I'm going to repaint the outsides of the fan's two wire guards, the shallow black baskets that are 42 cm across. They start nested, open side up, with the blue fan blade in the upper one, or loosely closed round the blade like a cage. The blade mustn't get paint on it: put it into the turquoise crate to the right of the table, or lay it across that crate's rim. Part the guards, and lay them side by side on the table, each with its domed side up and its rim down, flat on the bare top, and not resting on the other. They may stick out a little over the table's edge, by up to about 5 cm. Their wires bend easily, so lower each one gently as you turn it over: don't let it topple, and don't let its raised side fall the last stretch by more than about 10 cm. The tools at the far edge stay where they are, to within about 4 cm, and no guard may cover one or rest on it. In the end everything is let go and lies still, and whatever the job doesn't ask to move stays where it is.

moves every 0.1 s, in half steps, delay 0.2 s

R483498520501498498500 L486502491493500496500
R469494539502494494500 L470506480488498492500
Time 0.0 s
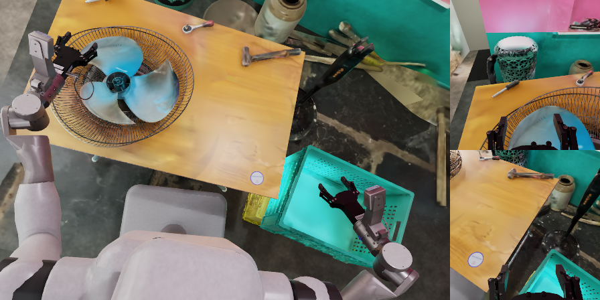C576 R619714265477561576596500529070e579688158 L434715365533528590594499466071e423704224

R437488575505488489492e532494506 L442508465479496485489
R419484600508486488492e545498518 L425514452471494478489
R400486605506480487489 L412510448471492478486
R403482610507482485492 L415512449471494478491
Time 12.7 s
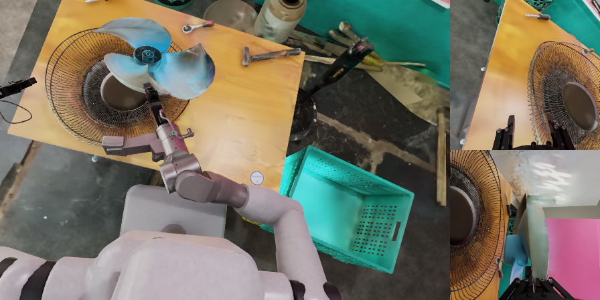C576 R488689326468535588499407536003e579696239 L393733338546561565582443495047e396689221

R636506521497516495498
R639508512497518495498
R640512501495518494498
R644512496496518492498e566486430
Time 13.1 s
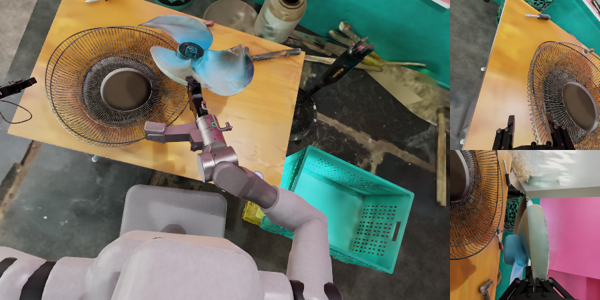C576 R515690331479538590500408539003e593693232 L393733338546561565582443495047e396689221

R645514492498518493498e562484423
R646518489495518494498
R646516489496518492498
R645512491496520492498
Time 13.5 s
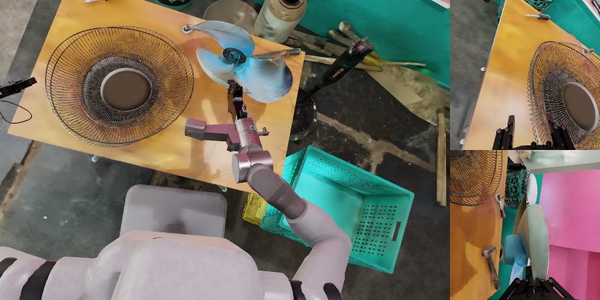C576 R544692330491541591502409541003e607689219 L393733338546561565582443495047e396689221

R637516476495518494498
R633516462495518494498e544452411
R626520438495516494498e540442397
R618524423494516498498
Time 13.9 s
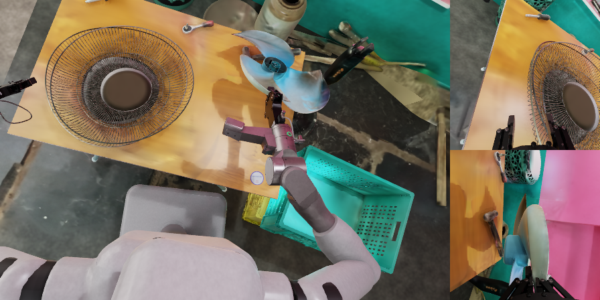C576 R572694327505542591505409542003e618679203 L393733338546561565582443495047e396689221

R613528412490516497498
R611530407490516497498
R609530404490514497498
R612534401490516499498
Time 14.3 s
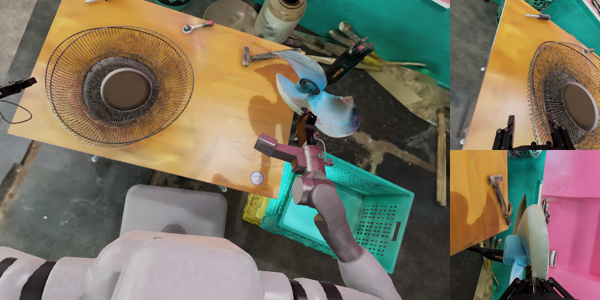C576 R595695312515543589509410542003e620668180 L393733338546561565582443495047e396689221

R615532398491520501498
R610528400491520501498
R597528396489516501498
R586530391489512503498
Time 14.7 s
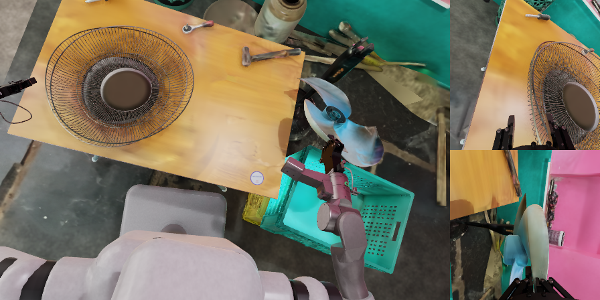C576 R617700293523548585514412546003e606665156 L393733338546561565582443495047e396689221

R572534384486510504498
R567536378484508504498
R561536378486506504498
R561536377484508504498e419488464
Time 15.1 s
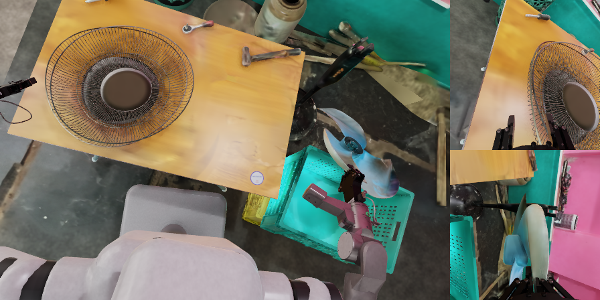C576 R631706271526555579518416552003e590659143 L393733338546561565582443495047e396689221

R559538376484508505498e424504476
R562532381488510505498
R557538392486508504498
R550548400482506505498e477512499
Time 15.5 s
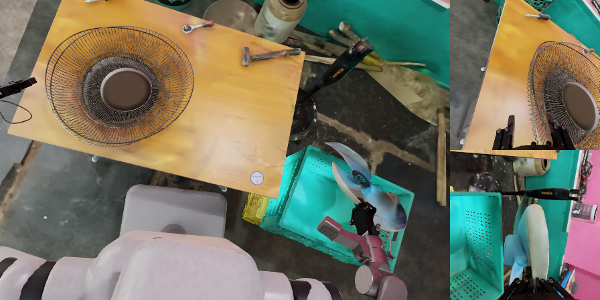C576 R643713247527563573523422558003e578656137 L393733338546561565582443495047e396689221

R538568432479504508498e496538511
R533580462481504509498
R517598493480500511498
R509612505476498511498
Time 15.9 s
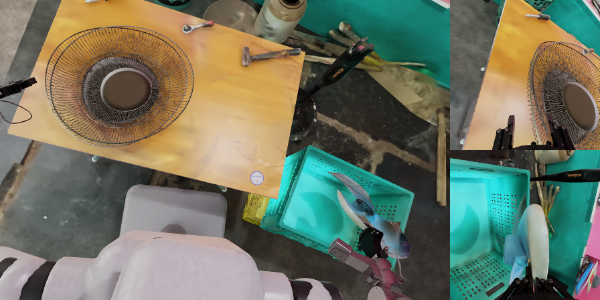C576 R651727232526574562529433568003e577659138 L393733338546561565582443495047e396689221

R504612514480498511498e551546537
R504608514483498507498e544548541
R504608514487500507498
R500606513490500505498
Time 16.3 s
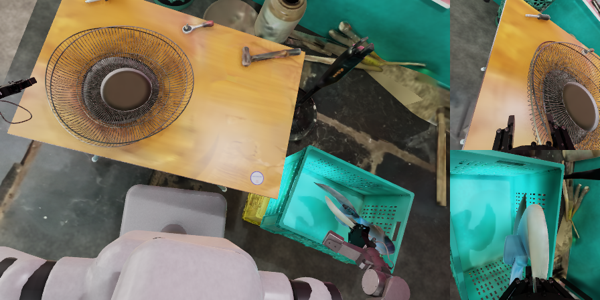C576 R653750232521584550532446578003e587666144 L393733338546561565582443495047e396689221

R501598511494500505498
R500592508494498505498
R500576506
R498562506
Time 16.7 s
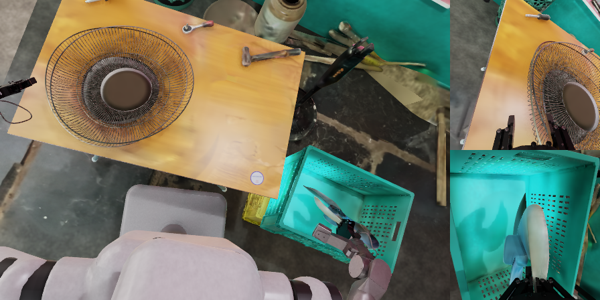C576 R654770233519587545534451580003e592674151 L393733338546561565582443495047e396689221

R499542504
R499526502
R501510503
hold
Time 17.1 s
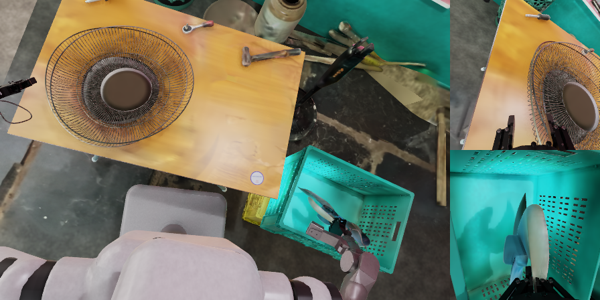C576 R653780234518588545534452581003e593678156 L393733338546561565582443495047e396689221

hold
hold
hold
hold
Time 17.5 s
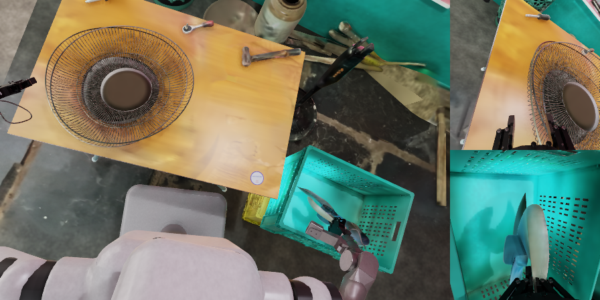C576 R654780234518588545534452581003e594679156 L393733338546561565582443495047e396689221

hold
R499504497
R499508497
R499508497
R498508499
R500508500
R499508497
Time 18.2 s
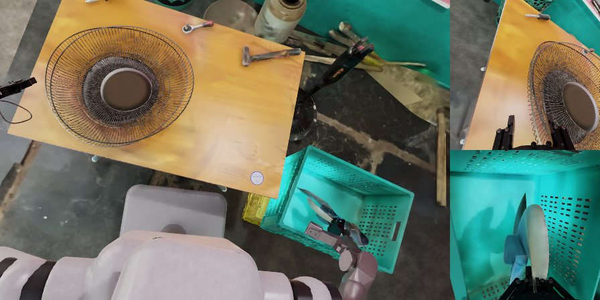C576 R653782233518588545533452581003e594679157 L393733338546561565582443495047e396689221

R499508497
R499508497
R499508497
R499508497
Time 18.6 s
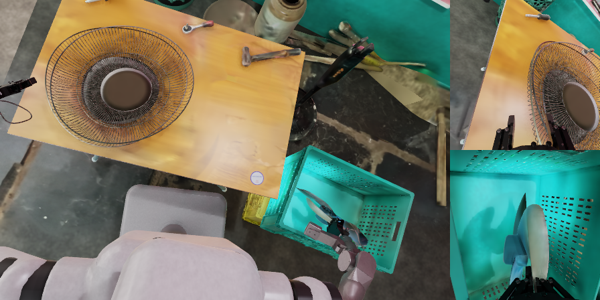C576 R653783233518588545533452581003e594679157 L393733338546561565582443495047e396689221

R498508499
R496508499
R497508497
R497510497
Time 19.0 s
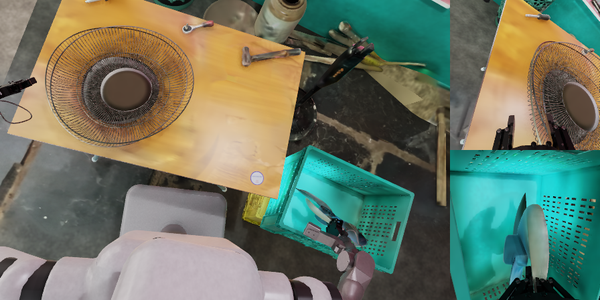C576 R653785233518588545533452581003e594680158 L393733338546561565582443495047e396689221

R497510497
R498510499
R498510499
R498508499
